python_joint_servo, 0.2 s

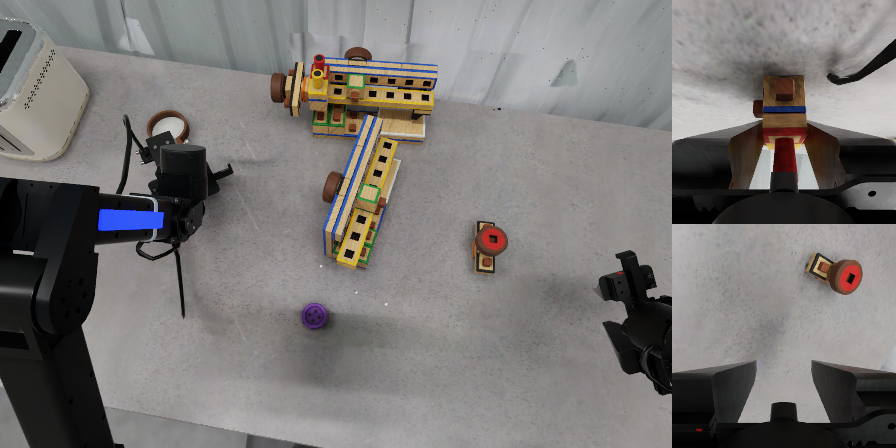R joints -25 73 46 -37 -11 45, 273 -351 182, 42 0 -91, 85 35 39, 48. L joints -1 127 62 17 -22 -24, 486 308 38, 60 36 -71, -51 86 0, 31. Camera 134 1 757, 37 3 -93, 8 -100 0
right.servo_j([-0.445, 1.279, 0.796, -0.652, -0.187, 0.792])
right.gripper.move(0.048)
left.servo_j([-0.023, 2.217, 1.088, 0.305, -0.383, -0.414])
left.gripper.move(0.031)

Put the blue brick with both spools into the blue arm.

right.gripper.move(0.050)
left.servo_j([-0.020, 2.220, 1.086, 0.322, -0.374, -0.405])
left.gripper.move(0.000)
